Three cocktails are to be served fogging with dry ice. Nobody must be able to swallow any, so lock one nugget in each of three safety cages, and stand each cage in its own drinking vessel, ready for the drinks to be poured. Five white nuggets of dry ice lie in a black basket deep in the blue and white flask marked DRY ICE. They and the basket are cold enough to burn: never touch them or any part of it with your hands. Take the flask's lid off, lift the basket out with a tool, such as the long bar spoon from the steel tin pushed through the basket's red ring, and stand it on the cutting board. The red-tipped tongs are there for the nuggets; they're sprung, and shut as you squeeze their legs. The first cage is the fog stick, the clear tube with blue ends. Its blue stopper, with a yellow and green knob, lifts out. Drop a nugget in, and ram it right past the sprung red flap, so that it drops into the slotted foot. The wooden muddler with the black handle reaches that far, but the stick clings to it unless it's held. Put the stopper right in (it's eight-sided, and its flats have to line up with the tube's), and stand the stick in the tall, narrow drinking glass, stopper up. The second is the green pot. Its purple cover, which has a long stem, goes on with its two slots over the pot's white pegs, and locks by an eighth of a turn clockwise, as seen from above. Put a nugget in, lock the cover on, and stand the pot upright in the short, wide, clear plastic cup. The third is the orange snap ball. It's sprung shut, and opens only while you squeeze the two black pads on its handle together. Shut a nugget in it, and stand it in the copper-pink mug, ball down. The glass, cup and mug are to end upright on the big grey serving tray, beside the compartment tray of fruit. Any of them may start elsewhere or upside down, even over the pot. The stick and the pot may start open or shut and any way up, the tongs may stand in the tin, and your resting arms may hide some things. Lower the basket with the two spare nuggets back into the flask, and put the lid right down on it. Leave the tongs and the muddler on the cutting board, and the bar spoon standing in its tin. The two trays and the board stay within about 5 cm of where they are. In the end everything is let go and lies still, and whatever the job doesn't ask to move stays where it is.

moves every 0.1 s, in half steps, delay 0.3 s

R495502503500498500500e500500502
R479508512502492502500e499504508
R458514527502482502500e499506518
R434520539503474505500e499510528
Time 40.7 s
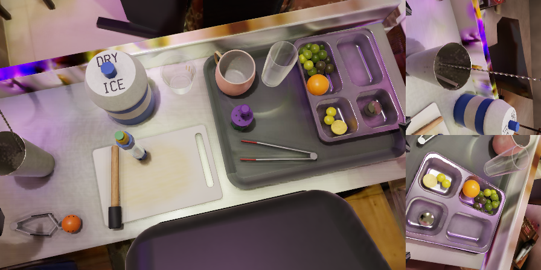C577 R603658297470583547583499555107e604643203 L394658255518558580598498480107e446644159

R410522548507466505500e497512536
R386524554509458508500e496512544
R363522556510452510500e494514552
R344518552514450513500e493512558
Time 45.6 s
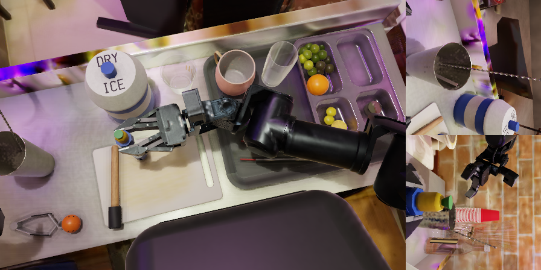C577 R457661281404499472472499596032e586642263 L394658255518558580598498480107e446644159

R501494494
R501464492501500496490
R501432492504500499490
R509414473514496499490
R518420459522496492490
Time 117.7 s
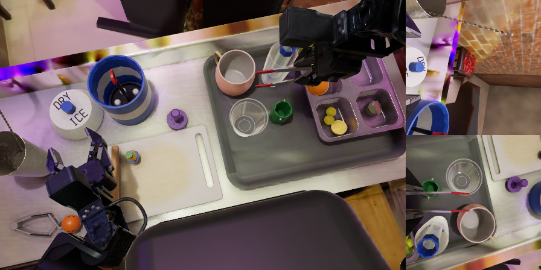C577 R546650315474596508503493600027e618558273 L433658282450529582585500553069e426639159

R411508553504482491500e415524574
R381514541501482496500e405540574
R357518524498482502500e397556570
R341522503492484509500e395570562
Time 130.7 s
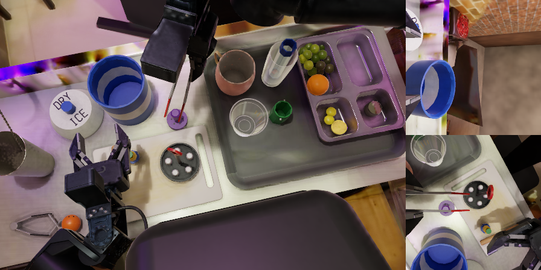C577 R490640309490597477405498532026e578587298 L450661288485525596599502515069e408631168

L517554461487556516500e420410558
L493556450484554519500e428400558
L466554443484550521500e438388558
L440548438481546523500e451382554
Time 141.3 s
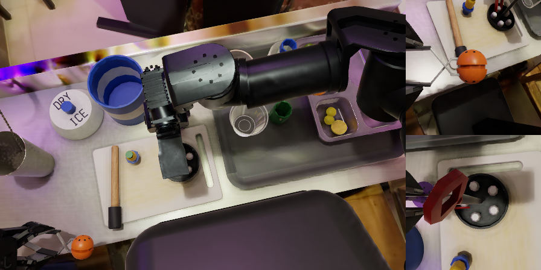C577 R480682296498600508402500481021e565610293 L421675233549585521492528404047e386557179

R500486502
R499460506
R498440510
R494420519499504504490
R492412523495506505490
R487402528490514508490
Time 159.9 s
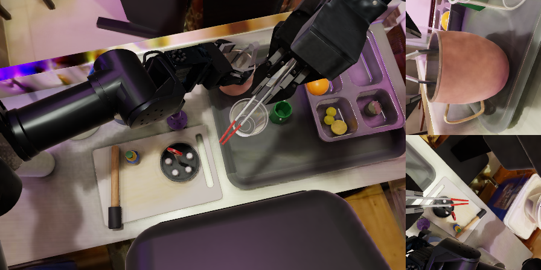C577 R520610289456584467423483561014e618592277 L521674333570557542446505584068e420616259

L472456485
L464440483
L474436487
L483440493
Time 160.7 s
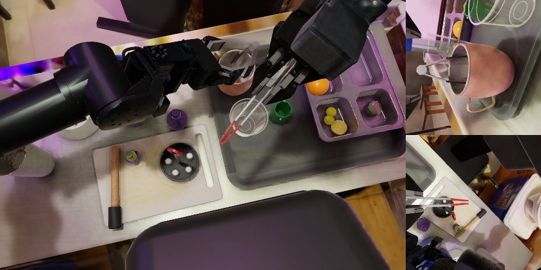C577 R520610289456584467423483561014e618592277 L514661328570558542446505584068e411610256

L500494498499498496500e497504495
L497484493494496489500e490512486
L492470486488492475500e479524470
L481454484484488466500e470534454
L466442484483484460500e463538438
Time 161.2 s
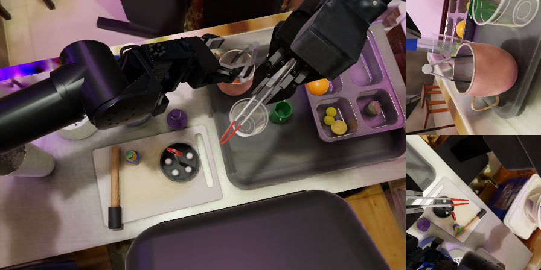C577 R520610289456584467423483561014e618592277 L514659328572556542445508583068e409611254

L448432484484482456500e457538425
L430428483484480454500e453536412
L412426484488478457500e455528404
L402424482491478460500e455516402
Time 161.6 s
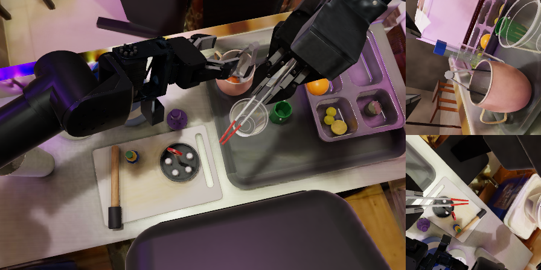C577 R520610289456584467423483561014e618592277 L508647324581540543443533575068e403616243

L398428477492480466500e457504403
L403434474495482473500e462494410
L414436472498486477500e467486417
L431446469497490483500e472480430
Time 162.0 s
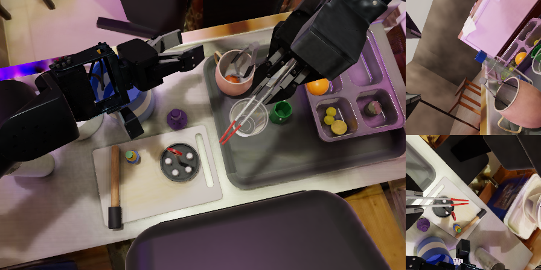C577 R520610289456584467423483561014e618592277 L489631321582520553446555564068e394619225

L446456472498492487500e478478443
L464466477501494492500e483482458
L478482486e490488476
L491492492e496496491
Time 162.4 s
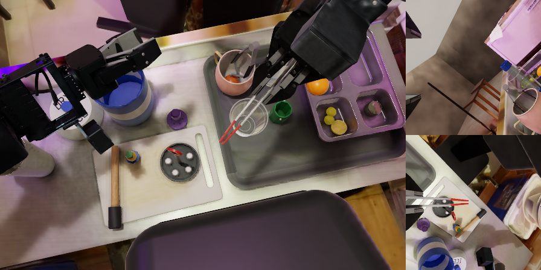C577 R520610289456584467423483561014e618592277 L475619315580510559449563559068e388617212

L498498498
hold
hold
hold
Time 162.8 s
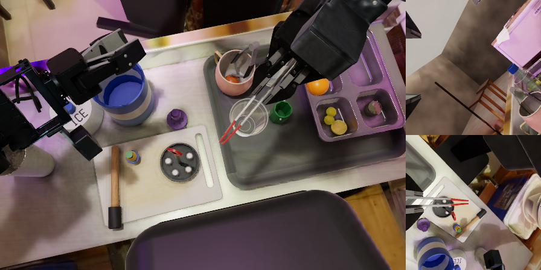C577 R520610289456584467423483561014e618592277 L472617314579509560449563558068e387615207

L502500498499500496500e502502500
L507494497496502489500e504508499
L511488496491502480500e509516498
L511484496489500472500e511522494
L509478498487498463500e514528490
L504476499482498454500e519534487
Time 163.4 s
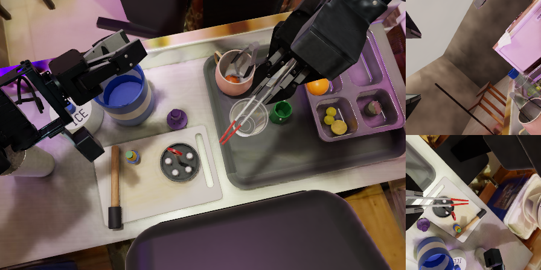C577 R520610289456584467423483561014e618592277 L474616313581505559454569557068e388617207

L495474503479496447500e523540484
L484476509476492441500e528544481
L471482513475490436500e531546475
L456492518472488432500e536546470
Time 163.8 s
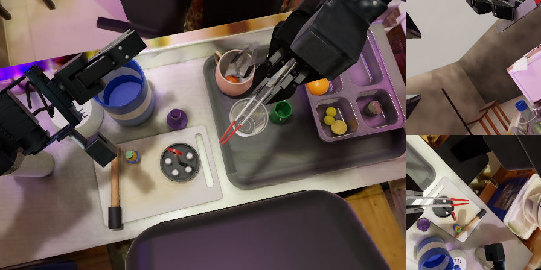C577 R520610289456584467423483561014e618592277 L475610312578486560479586547068e391623205

L439504523468486429500e539546467
L426522527466482429500e542546461
L414542527464478428500e545544455
L406566523463476428500e548540450
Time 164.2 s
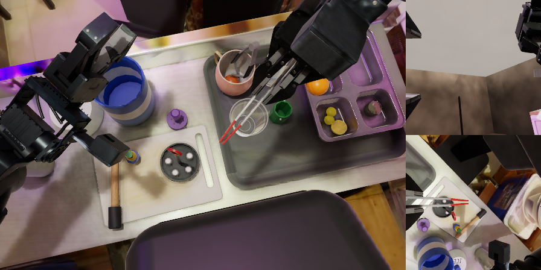C577 R520610289456584467423483561014e618592277 L467606316561464571522593528068e398632199

L401588516460474430500e551536446
L401608506460472432500e551530444
L403624494459470433500e551524442
L414638482459472435500e551520442
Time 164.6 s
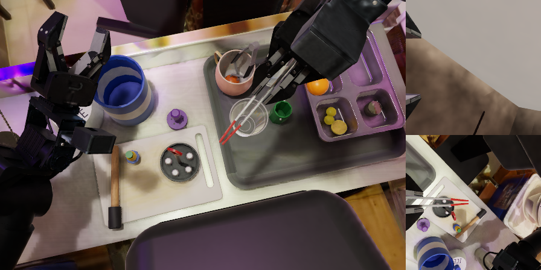C577 R520610289456584467423483561014e618592277 L448617321527462588565575513068e407640190

L424646470460472440500e551514444
L435648457461472446500e549510446
L449642448462474450500e546504450
L462632444466476455500e541502453
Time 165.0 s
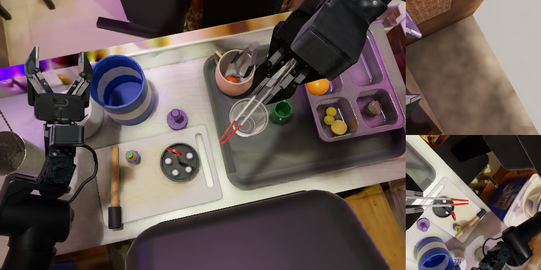C577 R520610289456584467423483561014e618592277 L431643318494483598591540512068e418644180

L472618442471480460500e538500458
L480602445476482467500e533498465
L487584451480486474500e526496472
L493560462485490481500e518496479
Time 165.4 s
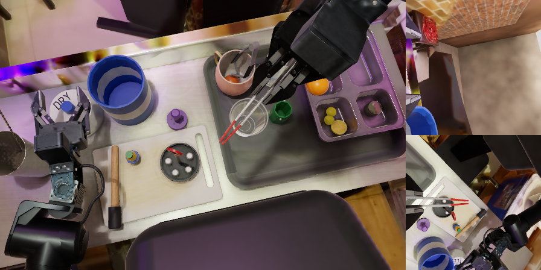C577 R520610289456584467423483561014e618592277 L422669308477511597597511521068e426645171

L496538477490494490500e510498488
L498516489494496497500e505500495
L499506496
hold
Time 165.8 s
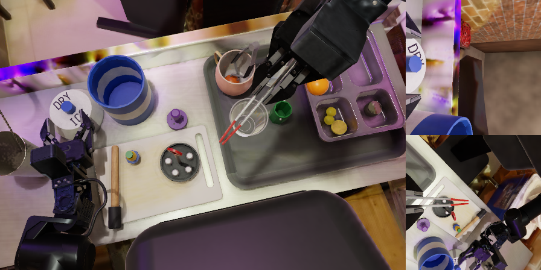C577 R520610289456584467423483561014e618592277 L421681300473525593596500528068e430645167

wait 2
R495508503498500498500e495502503
R486534510499502494500e483510513
R472568519500506488500e469520525
R459600521499508482500e453526534
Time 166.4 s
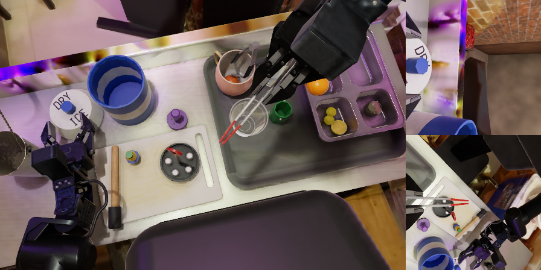C577 R520611289456584467422484561014e617593278 L421682300472526592596500529068e431645166

R452626518500506476500e440530540
R451640511505504471500e429532542
R455648504512502468500e424534539
R462646497516498468500e422532534
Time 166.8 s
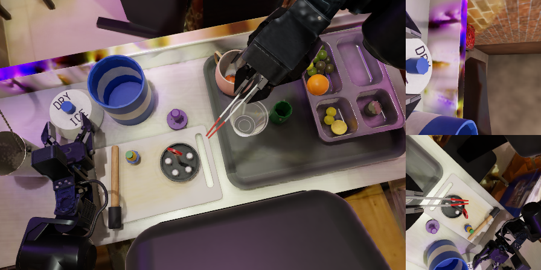C577 R513629294465589471425492566014e609597283 L421682300472526592596500529068e431645166

R469638492520494471500e424528527
R477620492523492474500e431524522
R483596491522492480500e440518517
R489570492517492485500e453512512
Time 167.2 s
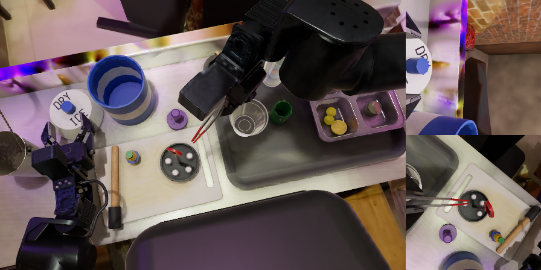C577 R505658296485598484425500566014e595603289 L421682300472526592596500529068e431645166

R495540495512494490500e470508507
R496516497505498497500e487504502
R498504500
hold
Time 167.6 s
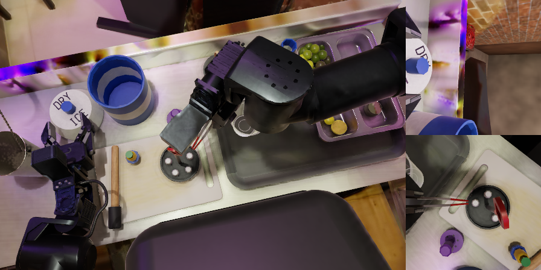C577 R503673296497600497422500562014e586606292 L421682300472526592596500529068e431645166

hold
hold
R498500500500500500514
R498500500500500500507
hold
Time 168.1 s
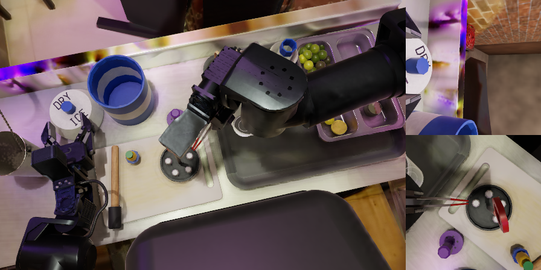C577 R503673296497600497422500562014e585606292 L421682300472526592596500529068e431645166

hold
hold
hold
R497510495500500500506
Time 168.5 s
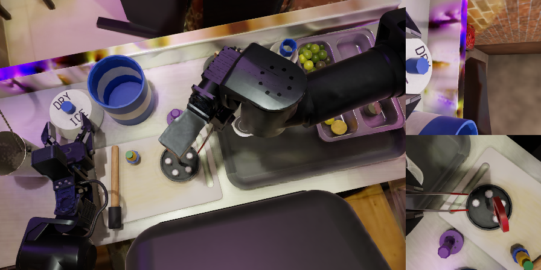C577 R503673296497600497422500562025e585606292 L421682300472526592596500529068e431645166

R493522493
R496520491
R494520491498500500500
R491524492
R492528488498498502500
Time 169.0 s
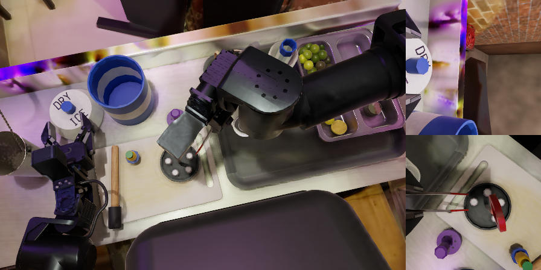C577 R502676295497600497422500563025e584608292 L421682300472526592596500529068e431645166

R496520491
R496520491
R492524490
R494522489
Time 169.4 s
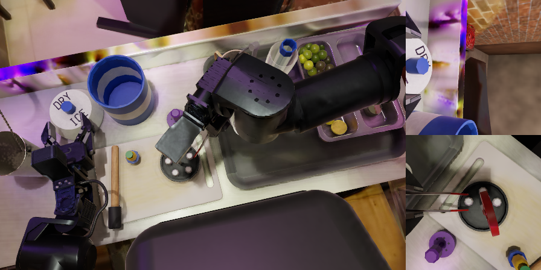C577 R501680293496600496422500562025e582610291 L421682300472526592596500529068e431645166

R496516491
R497508495
R498504498
R500502500500500500490
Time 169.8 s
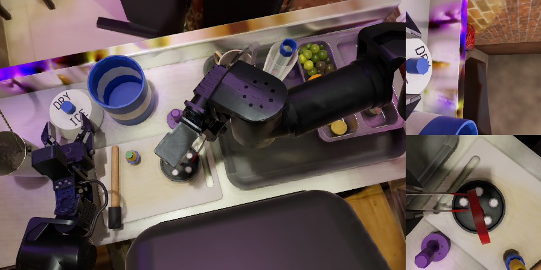C577 R499684292496600496422500562025e581612291 L421682300472526592596500529068e431645166

hold
R500502498500500500486
R500502498500500500489
R500502498500500500489
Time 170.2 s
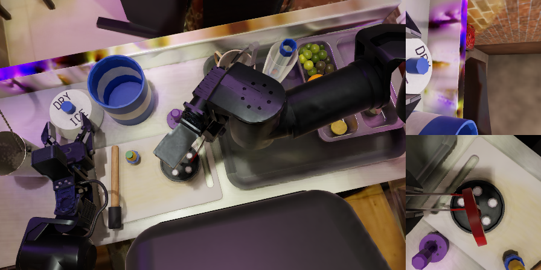C577 R499684292496600496422500562021e581612291 L421682300472526592596500529068e431645166

R500502498500500500489
R500494498
R500486498
R504462503
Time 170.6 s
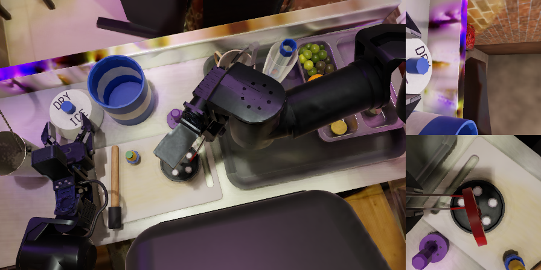C577 R499684292496600496422500562021e581612291 L421682300472526592596500529068e431645166

R504442511
R512426521502504502490
R522420522500506502490
R541418530500512500490
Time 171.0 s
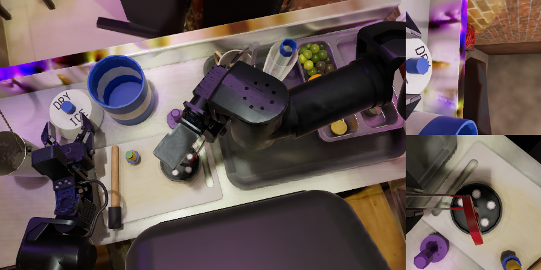C577 R500678291497600495422501562021e582610291 L421682300472526592596500529068e431645166

R554420537500518500490
R564422540498520502490
R568424541498522502490
R570424541498522502490
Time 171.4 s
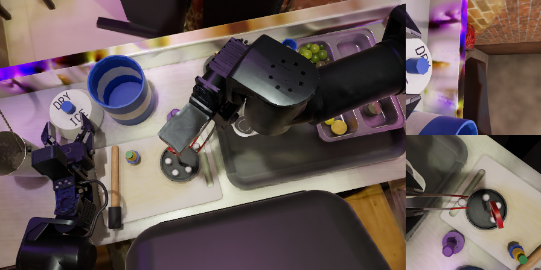C577 R507663296497600494427502568021e589603292 L421682300472526592596500529068e431645166

R570424539498522502490e563442481
R570422541498522502490e559438478
R571418546502524500490
R571420544500524500490
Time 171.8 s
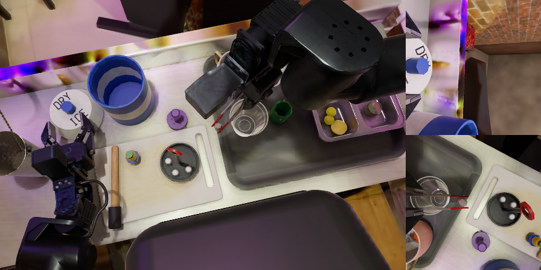C577 R521650302495599490438505578021e601595288 L421682300472526592596500529068e431645166

R572422540498524500490
R555438535500518502490
R538454525500512502490e526456480
R520476512500506500490e514466488
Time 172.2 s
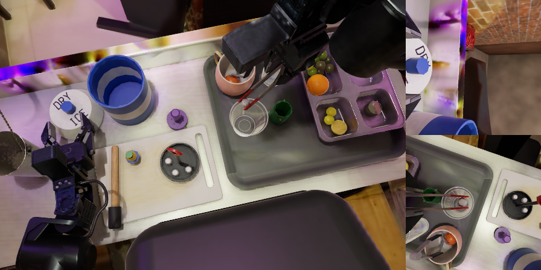C577 R535635310494599489451507587021e611585284 L421682300472526592596500529068e431645166

R510484512
R504494503
hold
hold
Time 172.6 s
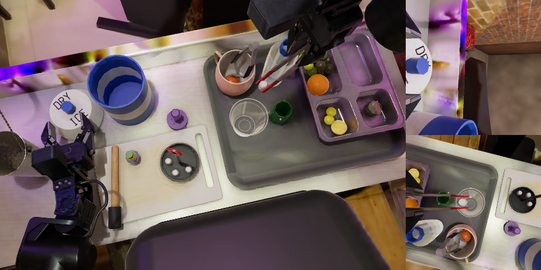C577 R540630313493599489456507589021e615580281 L421682300472526592596500529068e431645166

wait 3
R505504505499504504490e507502493
R523516517496514511490e524506478
R547532531494530519490e545510455
R571542544495544528490e561512436
R589544547496554530490e566510421
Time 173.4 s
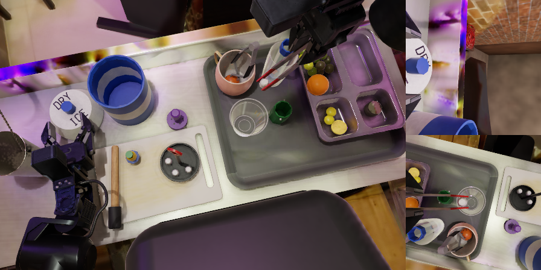C577 R541630314489599489458506591021e618581277 L421682300472526592596500529068e431645166

R603538550498560530490e563506412
R603530546503556527490e552500416
R593520536505548519490e540498428
R563512520502532511490e523498455
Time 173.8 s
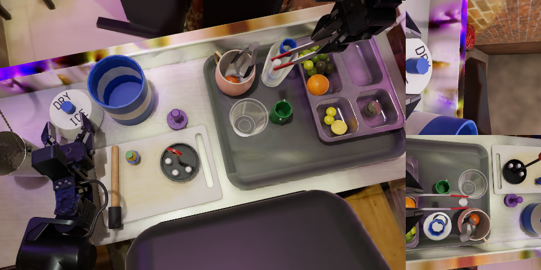C577 R556638323465593495491502600021e628582265 L421682300472526592596500529068e431645166

R527506507499514504490e510498481
R506502501
hold
hold
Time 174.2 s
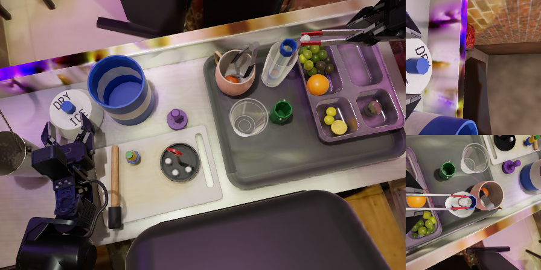C577 R569641328457590507515500599021e634582255 L421682300472526592596500529068e431645166

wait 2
R494504501
R486506501
R475508502
R471510501
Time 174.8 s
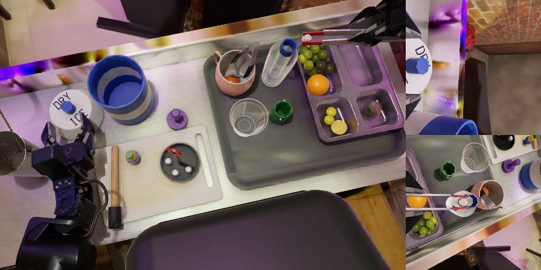C577 R569641329456590507516500599021e634582255 L421682300472526592596500529068e431645166

R478508498
R482512497
R482516499
R484518497
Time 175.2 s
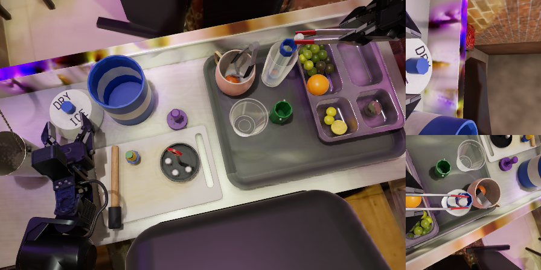C577 R565642329456590507516500599021e633582257 L421682300472526592596500529068e431645166

R492516497
R498510498
R498504498
R498502500500500500509
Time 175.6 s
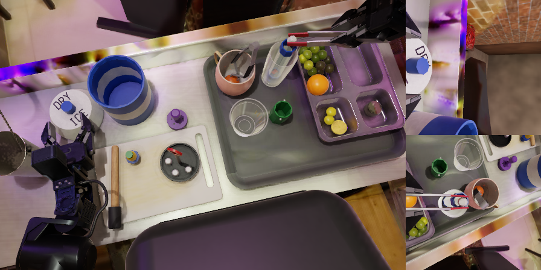C577 R563645329456590507516500599021e632583259 L421682300472526592596500529068e431645166

hold
hold
hold
hold
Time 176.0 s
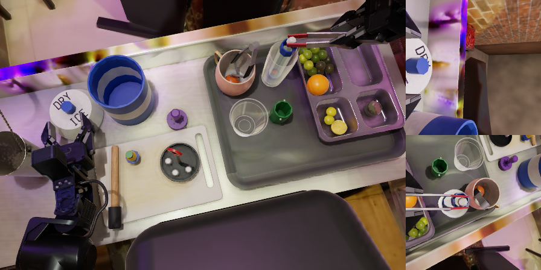C577 R563645330457590507516499599022e632583259 L421682300472526592596500529068e431645166

R498490498
R498480498
R498458500502498500490
R500442502
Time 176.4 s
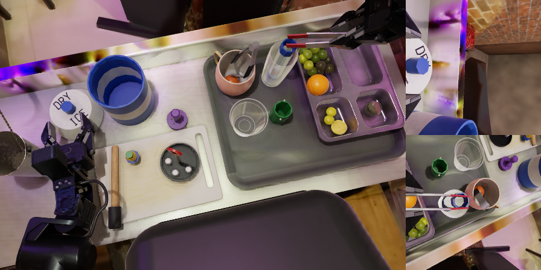C577 R563645329457590507516500599022e632583259 L421682300472526592596500529068e431645166

R501448506502500500489
R501460506502500500492
R499480504502500500494
R499490504502500500495
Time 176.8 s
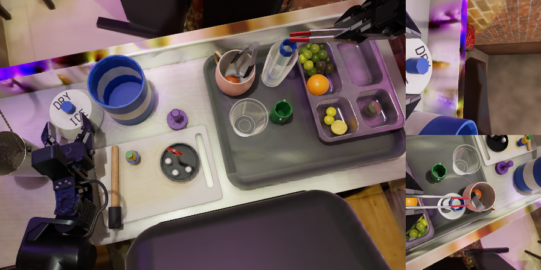C577 R563637329456590506515501599016e632582259 L421682300472526592596500529068e431645166

R500496502502500500495
R500496500502500500504
R500498500
hold
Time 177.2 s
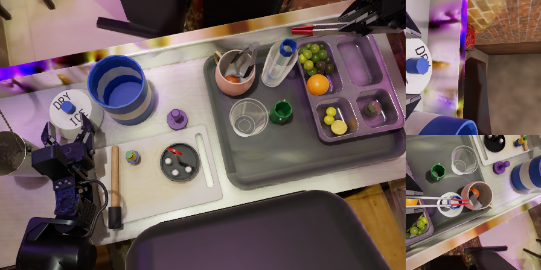C577 R563635329456590507515500599015e632581259 L421682300472526592596500529068e431645166

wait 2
R498498500e500498500
R493500495500502502500e500496498
R484504485502504502500e503494496
R478506476502506502500e503492492
